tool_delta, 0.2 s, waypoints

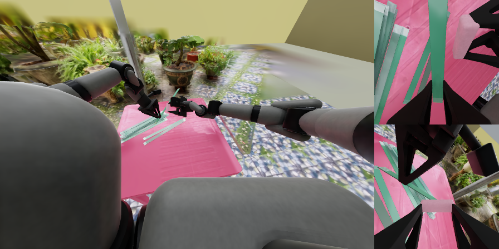R -93 360 469, -90 31 30, 3 -65 76, 43. L -154 383 424, 45 89 0, 80 -41 -43, 16. Base. Camera 500, 1 73 69, 100 -1 0

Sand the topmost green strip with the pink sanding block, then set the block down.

R496505479501493502457 L500502503500500501484 B500500500
